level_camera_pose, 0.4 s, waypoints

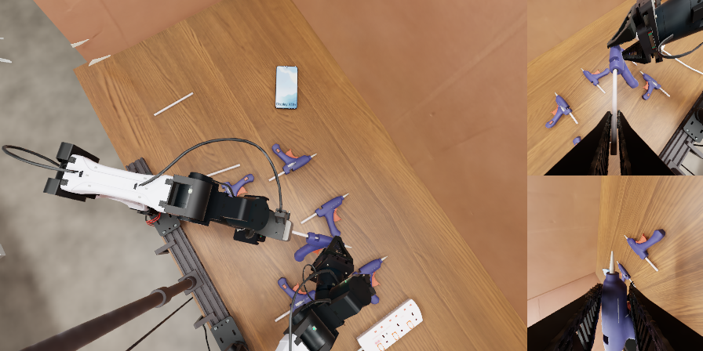R 180 800 -8, 24 61 75, -35 78 -52, 31. L 30 744 34, 63 76 -17, -23 -3 -97, 6. Camera 999, 1 98 21, 100 -1 0
R545700248524561575465578448031 L508686259563576483477497403006

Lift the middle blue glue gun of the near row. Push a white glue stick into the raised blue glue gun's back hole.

R545700248524561575465578448000 L516689257563576484478498403003
